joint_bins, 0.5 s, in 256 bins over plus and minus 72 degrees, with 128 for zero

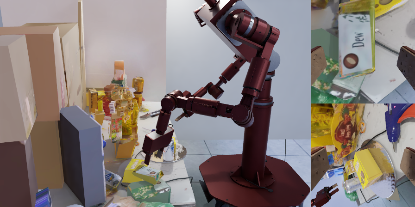R joints 106 -96 -89 -72 121 27 -54, 218 -200 136, 80 38 -47, -42 -21 -88, 74. L joints 20 68 -50 -85 -34 75 13, 402 365 161, 19 -19 -96, -72 -69 -1, 74. Camera 537 1776 934, -10 -93 -34, -99 10 0

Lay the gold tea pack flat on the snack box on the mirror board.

115 134 133 107 129 116 144 255 127 131 130 138 129 121 130 253
